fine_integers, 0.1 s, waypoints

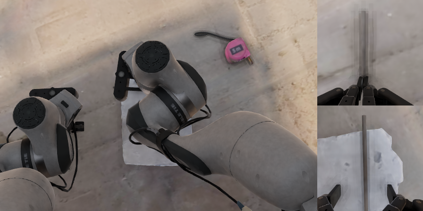R 562 5 85, -1 0 -100, 96 -29 -1, 83. L 505 279 19, 0 0 -100, -12 -99 0, 7. Camera 351 31 1180, 16 -3 -99, -17 -99 0
56248,457,8539,-25216,-18706,136,8303,50543,27880,1897,-31322,1910,37,658

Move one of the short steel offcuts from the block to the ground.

56261,397,8535,-25210,-18783,166,8322,50549,27666,1939,-31381,1834,144,43
